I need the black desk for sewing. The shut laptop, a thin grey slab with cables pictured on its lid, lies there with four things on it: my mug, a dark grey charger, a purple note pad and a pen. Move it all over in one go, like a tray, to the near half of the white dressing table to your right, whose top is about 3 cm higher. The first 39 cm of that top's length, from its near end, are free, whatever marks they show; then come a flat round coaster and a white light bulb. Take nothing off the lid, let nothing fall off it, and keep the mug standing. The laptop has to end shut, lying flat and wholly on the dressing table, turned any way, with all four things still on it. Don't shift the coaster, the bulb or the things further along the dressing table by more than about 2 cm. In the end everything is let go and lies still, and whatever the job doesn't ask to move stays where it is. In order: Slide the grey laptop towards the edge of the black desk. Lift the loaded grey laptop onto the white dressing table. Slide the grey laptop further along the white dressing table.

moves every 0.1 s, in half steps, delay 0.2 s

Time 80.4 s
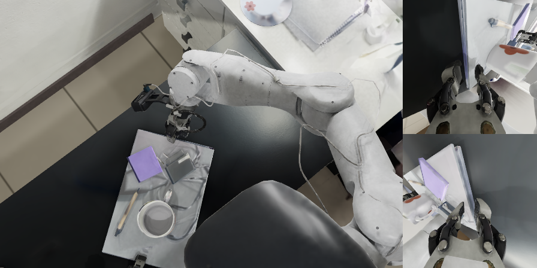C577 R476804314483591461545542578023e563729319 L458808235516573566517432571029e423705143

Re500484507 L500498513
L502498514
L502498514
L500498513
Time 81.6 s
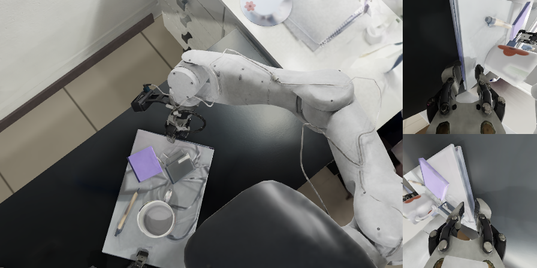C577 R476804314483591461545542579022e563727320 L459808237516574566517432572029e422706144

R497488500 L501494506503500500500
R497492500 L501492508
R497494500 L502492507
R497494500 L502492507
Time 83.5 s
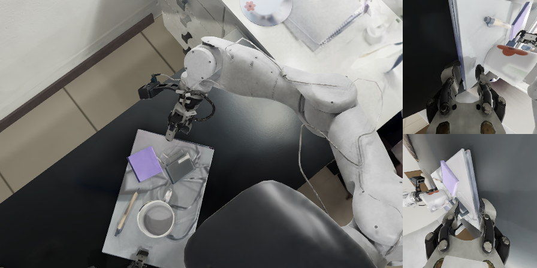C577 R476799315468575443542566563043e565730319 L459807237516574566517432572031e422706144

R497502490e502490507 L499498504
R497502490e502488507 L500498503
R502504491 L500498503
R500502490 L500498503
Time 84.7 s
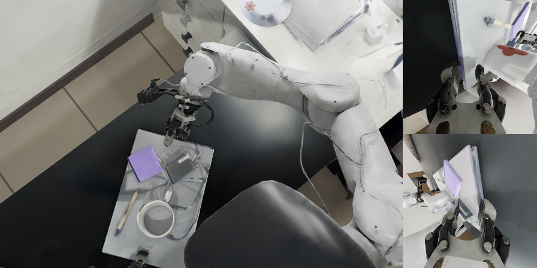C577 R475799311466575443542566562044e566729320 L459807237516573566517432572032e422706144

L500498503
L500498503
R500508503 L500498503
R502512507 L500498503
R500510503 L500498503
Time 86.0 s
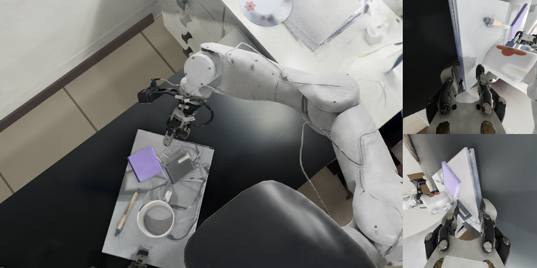C577 R474799312466575444543566562046e566730320 L459806237516572568516430570034e422706144

R500500500500500500500 L500500500500500500500
R500500500 L500500500500500500500
R498502499 L508498506508502499500
L504504501507502498500
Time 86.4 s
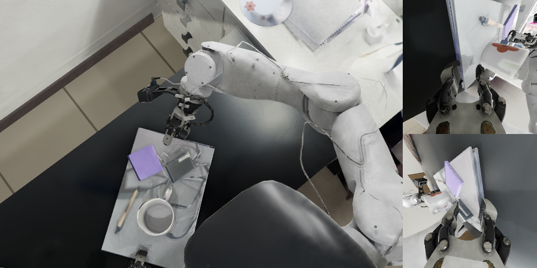C577 R474799313465575444543566562046e567729320 L459805238517567572515426566033e423705143

R499500494 L504504498
R499500494 L502502497
R499500494 L504502495
R499500494 L504502495
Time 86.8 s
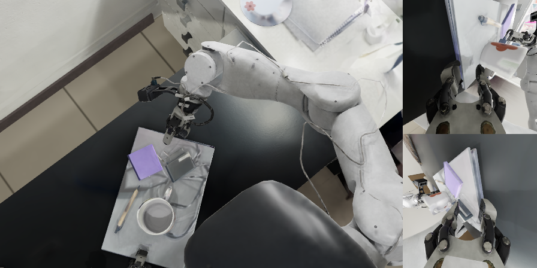C577 R474799313465575444543566561046e567729320 L459805238518565574515424563033e423706143

R499500494 L504502495
R501502498 L504502495
R500504503 L504502495
R502506501 L502502497
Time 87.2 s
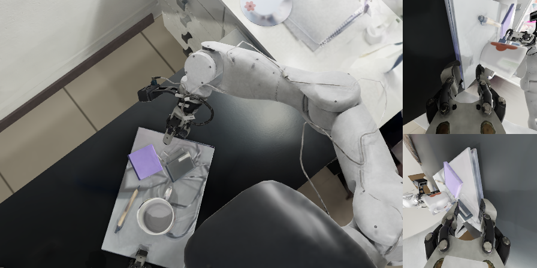C577 R474799313465575444543566561046e566729320 L459805238518564574515423563033e423706143

R500508500 L502502497
R501506498 L502502497
R501504498
hold
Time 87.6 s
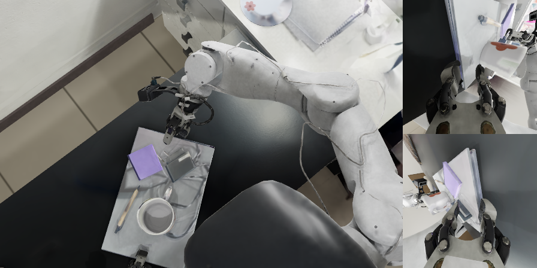C577 R474799313465575444543566562045e566730320 L459805238518564574515423563032e423705143

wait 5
L498504493494500501500
R500502497 L494506488490500503500
R500502497 L488506489490498503500
R499502494 L486512489485498504514
R499502494 L488518489480498507500
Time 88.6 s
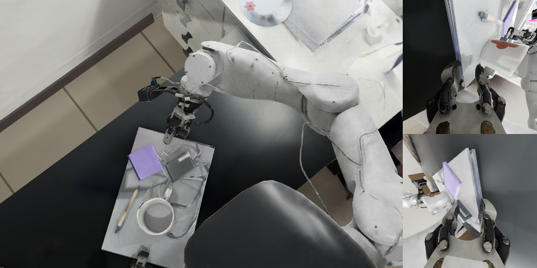C577 R474799313465575444543566561045e566730320 L460804237519566572515425565031e423705143

R499502494 L489512494488498506495
R499502494 L494506498496500502487
R499502494 L491508496496500502491
R499502494 L491510496
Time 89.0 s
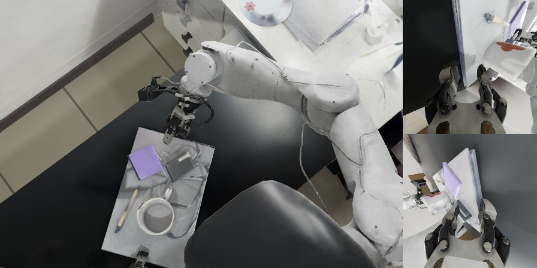C577 R474799313465575444543566561045e566730320 L459805236517572567516431570036e422705143

R499502494 L491510496
R499502494 L492508494
R499502494 L492506494
R499502494 L495504496
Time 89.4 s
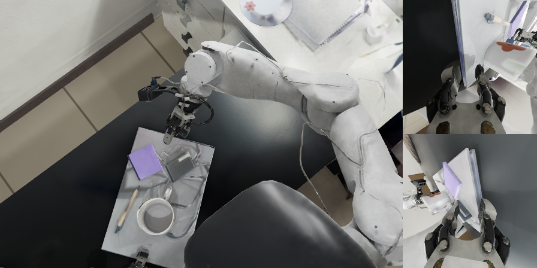C577 R474799313465575444543566561045e566730320 L459806236517573567517431571031e422705143

R499502494 L495504496
R499502494 L497502498
R499502494
R499502494
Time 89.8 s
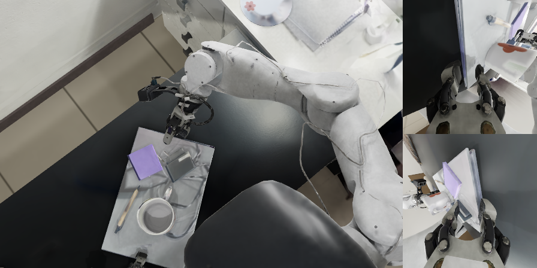C577 R474799313465575444543566561045e566730320 L458806236516573566517432571031e422705143

R499502494
R499502494
R499502494 L500502500
R499502494 L499506502
R499502494 L499508502
R499502494 L502506501
R499502494 L504506501
R499502494 L504506501
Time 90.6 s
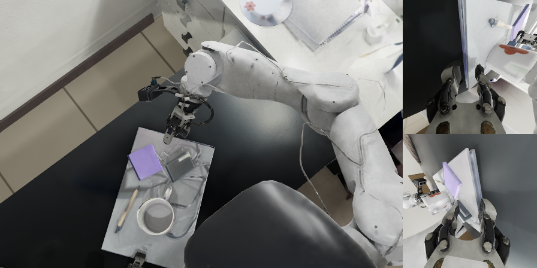C577 R474799313465575444543566561045e566730320 L457807236516573566517432571031e422705143

R499502494 L503508500
R499502494 L500500500
R499502494 L500500500
R499502494
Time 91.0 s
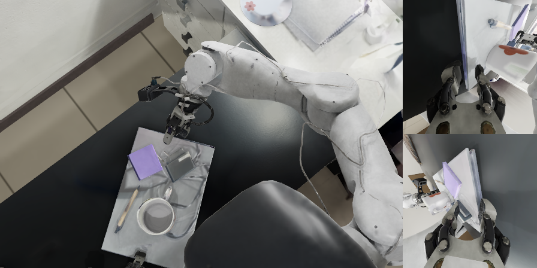C577 R474799313465575444543566561045e566730320 L457808237516573567517431571030e422706144

R499502494
R499502494
R499502494 L503500500
R499502494 L506498499503500500500
R499502494 L506498502
R499502494 L506500502
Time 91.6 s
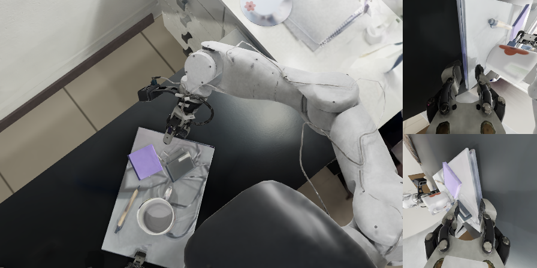C577 R474799313465575444543566561045e566730320 L457807237516573566517432571030e422706144

R499502494 L504500505
R499502494 L504500508
R499502494 L503500510
R499502494 L503498510
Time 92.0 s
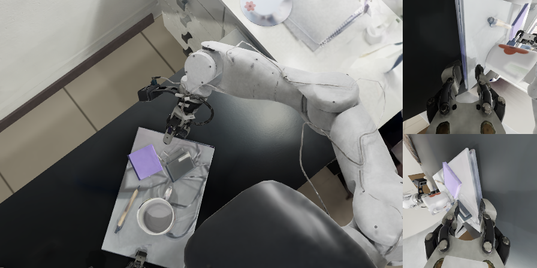C577 R474799313465575444543566561045e566730320 L458808237516573567517431571030e422706144

R499502494 L503498510
R499502494 L502500511
R499502494 L503498512
R499502494 L500500500
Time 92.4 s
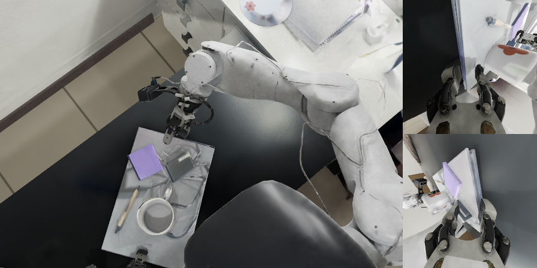C577 R474799313465575444543566561045e566730320 L459808238516573567517431571030e422707145

R499502494
R499502494 L500498500
R499502494 L498496499
R499502494 L500498500
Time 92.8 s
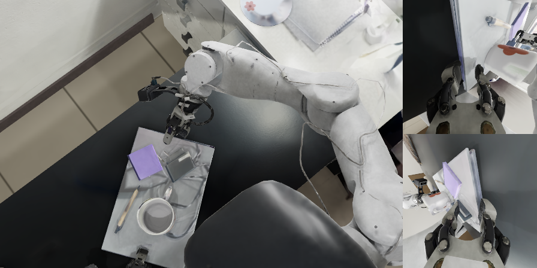C577 R474799313465575444543566561045e566730320 L459808238516573567517431571030e422707145

R499502494 L502498501
R499502494
R499502494
R499502494 L503496500498500499500
R499502494
R499502494 L500498503
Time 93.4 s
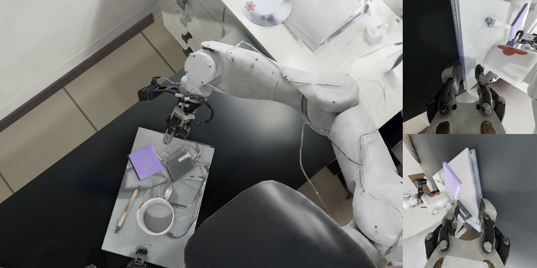C577 R474799313465575444543566561045e566730320 L458807238516573567517431571030e422707145

R499502494 L498500506
R499502494 L500500507
R499502494 L500498507
R499502494 L501496508
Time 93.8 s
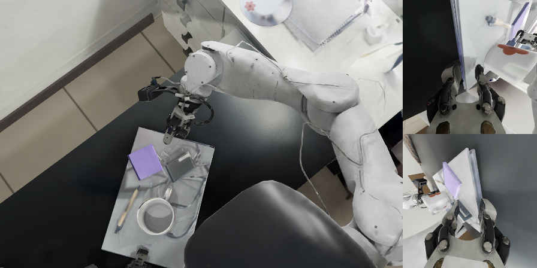C577 R474799313465575444543566561045e566730320 L459807238517573566517432571030e422707145

R499502494 L502496511
R499502494 L500500500
R499502494
R499502494 L500498500
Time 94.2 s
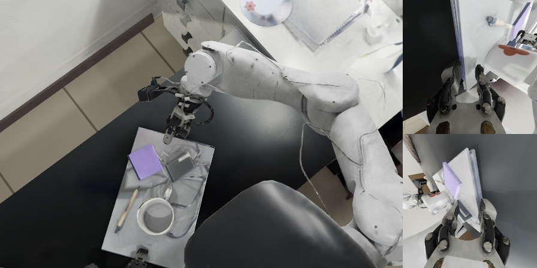C577 R474799313465575444543566561045e566730320 L459808238516574566517432572030e422707145

R499502494 L500498497
R499502494
R499502494 L502496501
R499502494 L503496502
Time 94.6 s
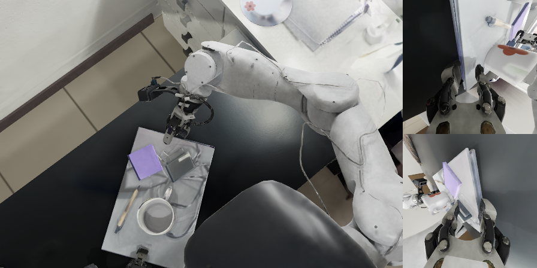C577 R474799313465575444543566561045e566730320 L459807238516573566517432571030e422707145

R499502494 L502494504
R499502494 L502494507
R499502494 L502494507
R499502494 L502494504
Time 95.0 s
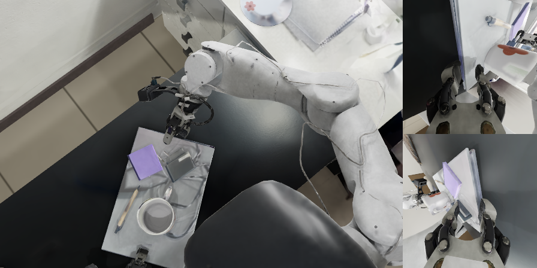C577 R474799313465575444543566561045e566730320 L459807238516573566517432571030e422707145

R499502494 L502494504
R499502494 L502494507
R499502494 L502494504
R499502494 L502494504
R499502494 L502496504
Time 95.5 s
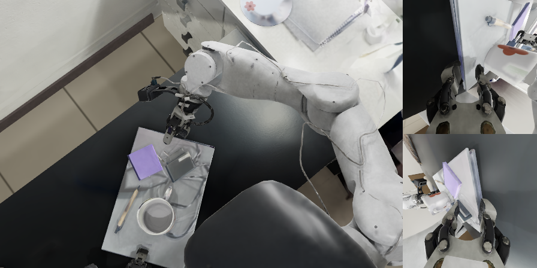C577 R474799313465575444543566561045e566730320 L459807238516574566516432572031e422707145

R499502494 L502496504
R499502494 L502496504
R500500497 L502496504
R500496497 L502496504
R500496497 L500498503
R500496497 L500498503
R500496497 L500498503
R500496497 L500498503
R500496497 L500498503
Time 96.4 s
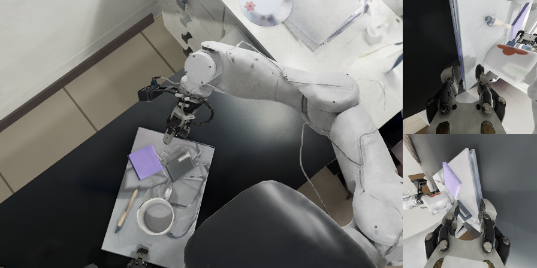C577 R474799313465575444543566561045e566730320 L459807238516574566517432572032e422707145

R500496497 L500498503
L500498503
L500498503
L500498503
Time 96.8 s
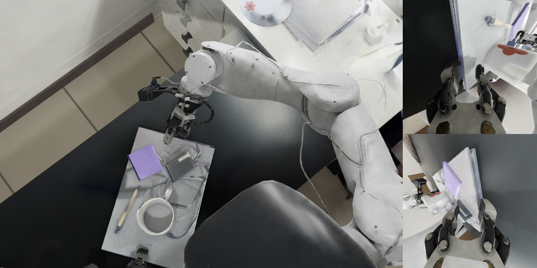C577 R475799313465575444543566561045e566729320 L459807238516574566516432572032e422707145

L500498503
R496498495497500500500 L501496506
R494496491 L500496507502498501500
R494496488 L500492510504498501500
R494496485497498500500 L502486514
R494496485 L503488512
R492494484 L502484514
R490494480496496502500 L504480515506502499500
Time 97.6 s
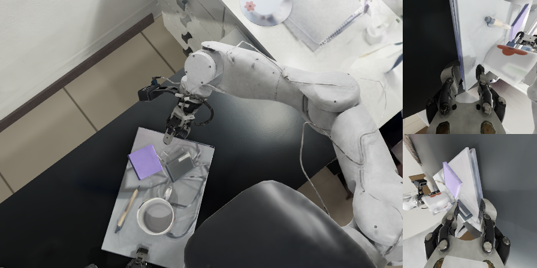C577 R475799313465575444544566561046e566729320 L459807238515574566516433572033e422707145

R490492480495496504500 L504478515506502499500
R489492479495496504500 L504478515506502499500
R490494480496496502500e493492502 L504480515506500499500
R490494480e492490504 L504482515506500499500
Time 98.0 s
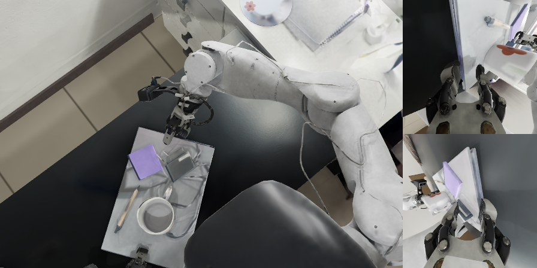C577 R475799313465575443544566561046e566729320 L459806238515574566516433572033e422706144

R490494480 L504484515506500499507
R490494480 L504484515506502499500
R490494480 L504486515506502499500
R490494480 L504486515506502499500
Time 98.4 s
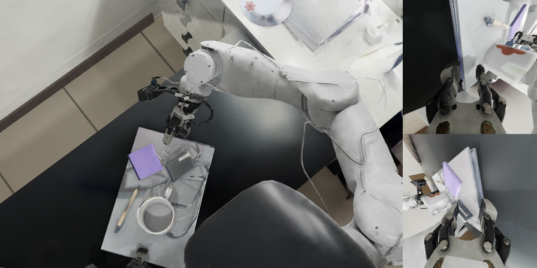C577 R475799313466575443544566561047e566728320 L459805238515574566516433572034e422706144

R490494480 L504486515506500499500
R490494480 L504486515506500499500
R490494480 L504486515506500499500
R490494480 L504486515506502499500
R487490478496496505500 L504486515506502499500
R485486476497494508500 L502486517
R484482475497494508500 L502484517507500500500
R484480475496494505500 L502482517510500500500
R487480475496496505509 L502482517510502500500
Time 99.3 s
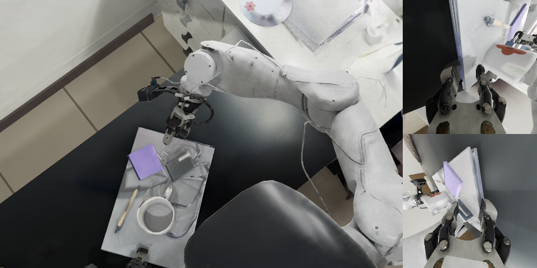C577 R474798313465575443543567561048e566728320 L459805238516574566516433572034e422706144

R489482474496496505500 L504484515510502497500
R497486475496496505500 L502484517510506497500
R509494482 L499486514510510497500
R525502504 L491496508508512499500
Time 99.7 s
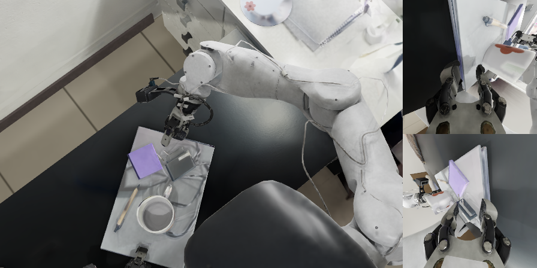C577 R473795310465573441540568561048e567727321 L459803240517571568516430569034e422705144

R531504506 L486496509510512500500
R533504503500504500500 L486494512511514498500
R536504502 L485494514510514497500
R536504502502506501500 L485494516510514497500
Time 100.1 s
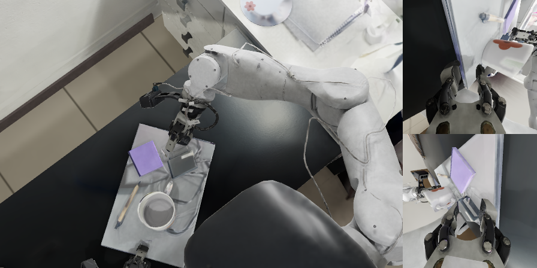C577 R478795307465572440539569561047e572727321 L459803241525567570521426564034e422705144

R535504504 L485494519512516497500
R538504503 L488496519512516497500
R538502503 L483514502504514498500
R536502502500504500500 L485514504502514497500
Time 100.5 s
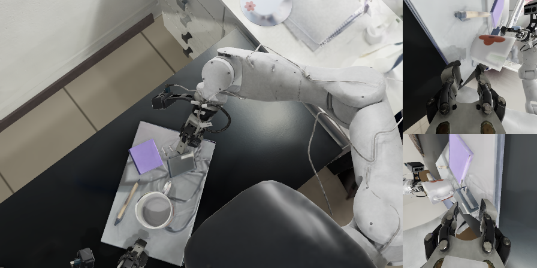C577 R484795306463572441540569560047e580727322 L458800246536559573525419553031e421706146

R535504504 L484512508504514498500
R535504504500506500500 L484512508504514498500
R529504505 L486514505502512497500
R521504506 L487514500
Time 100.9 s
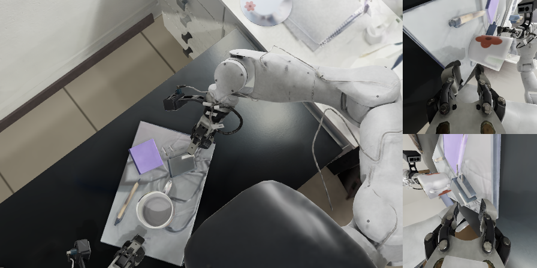C577 R491795305463572441541570559047e587726322 L457799249546553571529415545031e420708148

R515504506 L490514500498504499500
R514504505 L493514500498506499500
R512504507 L491514498
R507504508 L492512497497500500500
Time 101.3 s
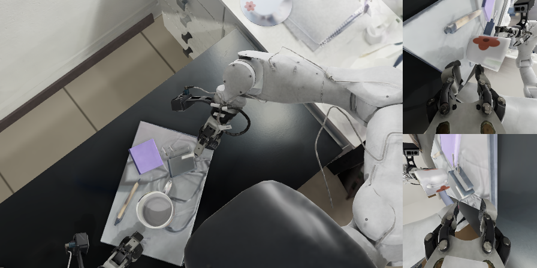C577 R495796305462571441541570558047e591725321 L456800251551550569530414540031e420710151

R507504508 L494512495498502499500
R507508508503504500500 L493512492
R507514510 L490512490498498499500
R509516512502502497500 L490512490
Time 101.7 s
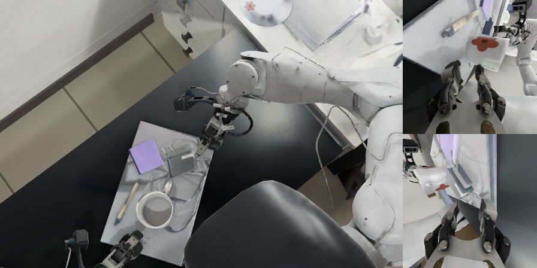C577 R497796305462571441541570558047e592725321 L456799252554549569530413538031e419711152

R507512510 L491516488
R504510511 L494516488
R504508511 L496514489
R504508511 L496514489
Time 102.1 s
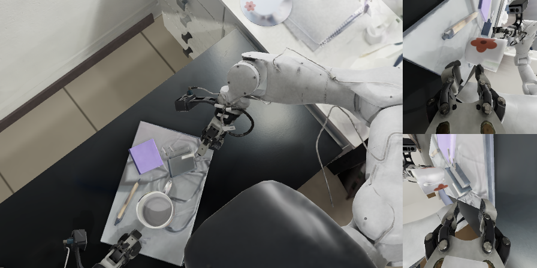C577 R497797305462572442542570558046e593725321 L455799252554548570530412537031e419712152

R504508511 L497512490
R504508511 L498508493
R504508508 L498504496
R504508508
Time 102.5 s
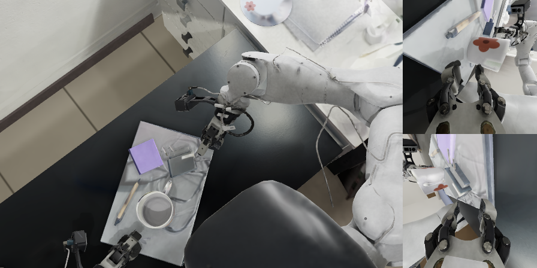C577 R497797305462572442542570558046e593725321 L455800251553549569530413539031e419712152

R504508508
R504508508
R504508508
R504494518503502500476 L500498493497494500500
R504480528503502500476 L501496486492488504500
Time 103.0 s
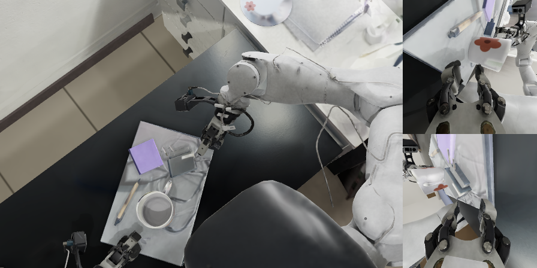C577 R497797305462572442542570558046e592725321 L455801251553549569530413539031e420711152

R487474548508498496484 L505494476486480505500
R468476561513496492500 L508490473484476508500
R448486561520494490500 L509492469482476507500
R447496553521494489500 L511492473485478506500
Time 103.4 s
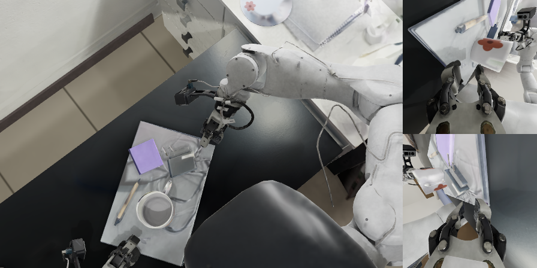C577 R497795311465575444543566561023e590724322 L454800247543556571528417549031e420707148

R463498532513496492500 L509496482490488503500
R467502520512496494500 L509498484493490502500
R467508517513496492500 L502502487491488506500
R463506512513496492500 L506502485490488503500
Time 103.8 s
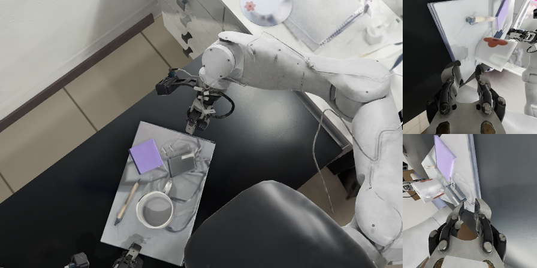C577 R489794318473583451545556570023e578722324 L455799242531564570524424560031e422702143

R472504514510498493500 L506500489493490502500
R482502511505498496500 L503500492496494502500
R484502508505498496500 L504500495497496500500
R486504509507498498500 L501502496496494502500
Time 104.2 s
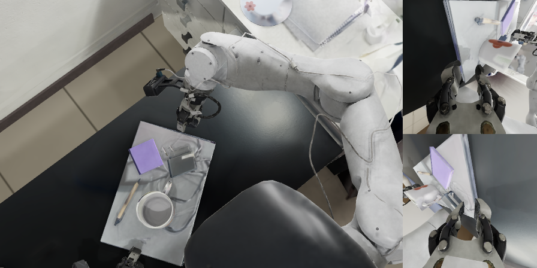C577 R483796320478588457545548575023e570721324 L455800239524569568521428566031e422701142

R484502505507498498500 L502502494496494502500
R484502508 L505500494497496500500
R484502508504500498500 L502500494497496500500
R487502508505500496500e477484500 L501500496498496503500
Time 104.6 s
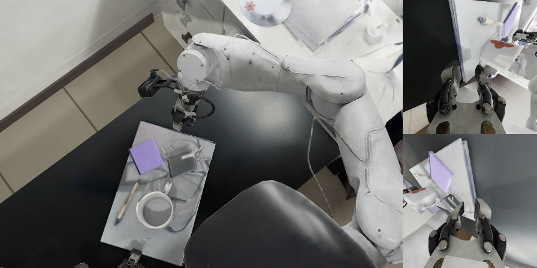C577 R480797321481590460545544577023e566721324 L455800238521571567519430569031e423700142

R492500504e485484504 L502500497
R497498508
R498500506
R498500506
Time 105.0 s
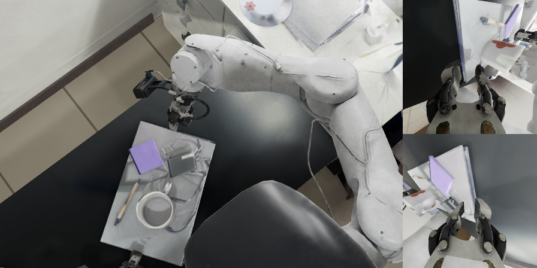C577 R478798321483591462545542579023e563719323 L456800237519573566519431570031e423700141

R496498505
R498498503
hold
hold
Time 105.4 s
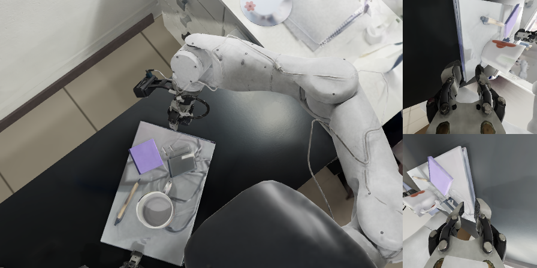C577 R478798322483591462546541579023e563719324 L456800237518573566519431570031e423700141

hold
R498504499 L500504503
R496510495 L501508506
R497514490 L502512507
R500512493 L502508504
R502512494 L502510504
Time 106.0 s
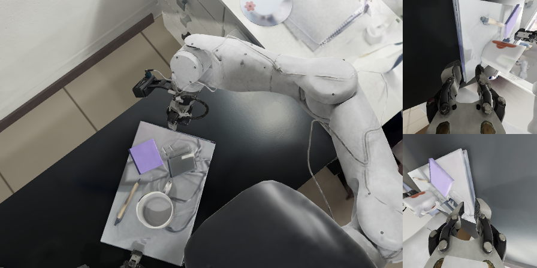C577 R478798321482591462546542579023e562719323 L456801238518572566519431570031e423701142

R499514494 L501512506
R501514496 L502512504
R502516497 L502510504
R501518498 L504510505
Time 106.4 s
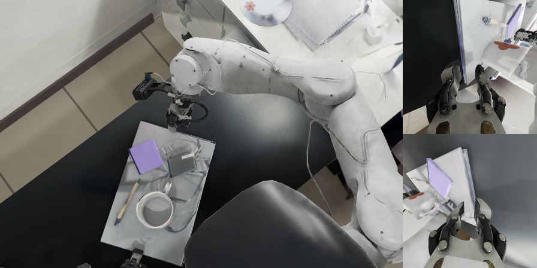C577 R477800320482591462546542579023e562720323 L456803238518572566519431570031e422703143

R502514497 L502506504
R501510498 L500504503
R503510500
R503514500
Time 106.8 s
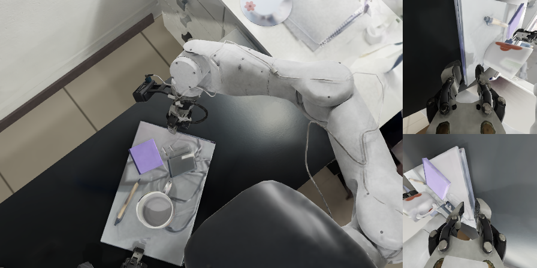C577 R477802320482591462546542578023e561721322 L456804239518573566519431570031e422704144

R503514500
R501514498e493496500
R501514498e493496500
R500500500
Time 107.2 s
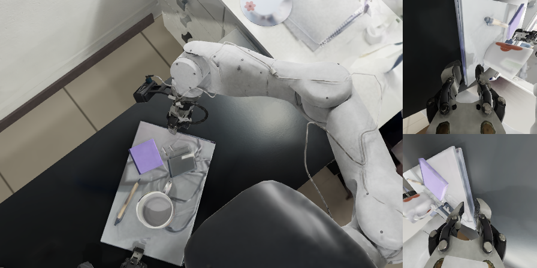C577 R477804320482591462546542578023e561721322 L456804239518573566519431570031e422704144

hold
hold
hold
R500502500
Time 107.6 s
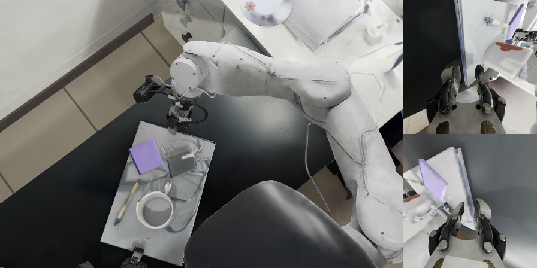C577 R477804320482591462546542578023e560720322 L456804239518573566519431570031e422704144

R500504500
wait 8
L499502502
L500504503
L500506503
L499508502
L498510499
L501510498
